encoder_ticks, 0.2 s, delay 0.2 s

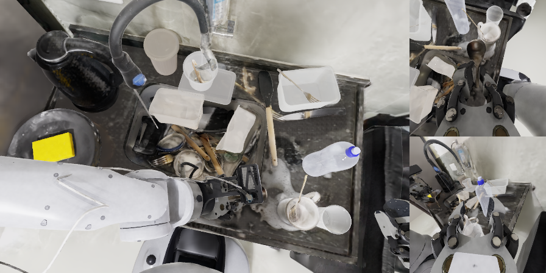R joints 12 43 -18 -125 1 -46 2, 310 -362 330, 78 63 -1, 60 -75 -29, 50. L joints 125 58 -143 -136 -31 10 -7, 275 -62 294, 23 -72 -66, -95 -32 2, 9. Camera 245 19 859, 26 5 -96, 20 -98 0
2184,2532,1842,630,2057,1520,2074,50,3467,2710,423,495,1694,2165,1968,9

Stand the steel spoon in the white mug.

2183,2532,1844,630,2058,1520,2075,50,3547,2778,371,520,1712,2216,2087,0
